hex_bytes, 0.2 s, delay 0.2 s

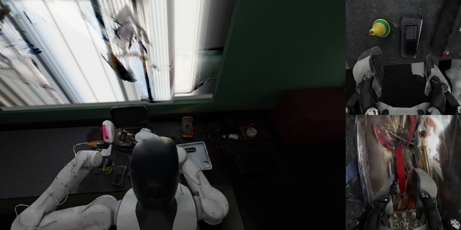R -352 1075 657, -59 74 33, 21 -25 95, 23. L -433 951 409, 1 95 30, 100 0 -4, 63. Camera 1145, -1 76 65, 100 1 0

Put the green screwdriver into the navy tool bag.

8A48256A8800800800C8280080080080080080078E
